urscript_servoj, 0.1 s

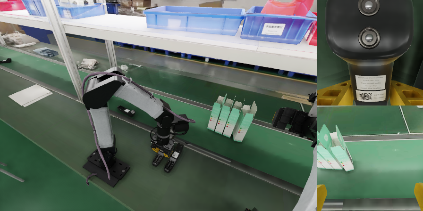R joints -18 51 64 -48 -16 -9, 274 -321 307, 84 2 -55, 1 -100 -2, 94. L joints -49 94 50 -48 0 -49, 164 94 18, -1 2 -100, 0 -100 -2, 35. Camera -233 -110 636, 69 39 -61, 49 -87 0
servoj([-0.3167, 0.8983, 1.1252, -0.8337, -0.2761, -0.1628]) # right
rq_move(0) # right
servoj([-0.8559, 1.6333, 0.8709, -0.8398, 0.0055, -0.8491]) # left
rq_move(161) # left

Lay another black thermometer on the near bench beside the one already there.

servoj([-0.8536, 1.6265, 0.8809, -0.8432, 0.0172, -0.8473]) # left
rq_move(191) # left
